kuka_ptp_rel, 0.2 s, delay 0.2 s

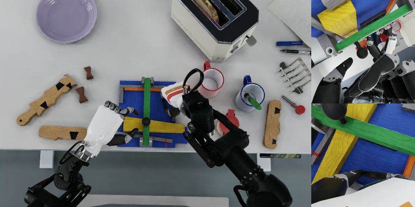R joints 43 -4 40 63 -112 37 -23, 429 -61 27, -27 40 -87, 92 38 -11, 0, tips -48 117 191, -56 143 210, -54 106 159, -75 108 152, -95 111 146. L joints -9 7 -42 -70 132 36 -6, 376 24 97, 14 -93 -34, 87 -5 48, 37, tips 34 107 189, 38 177 197, 42 129 142, 58 138 132, 77 145 123. Camera 166 -37 1260, 22 1 -97, 3 -100 0

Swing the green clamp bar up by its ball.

R: PTP_REL {A1 -0.09, A2 0.27, A3 -0.43, A4 -1.02, A5 -0.46, A6 -0.82, A7 0.77}
L: PTP_REL {A1 -0.37, A2 -1.34, A3 0.36, A4 1.17, A5 0.76, A6 0.35, A7 0.50}
L: GRIP(42.9)
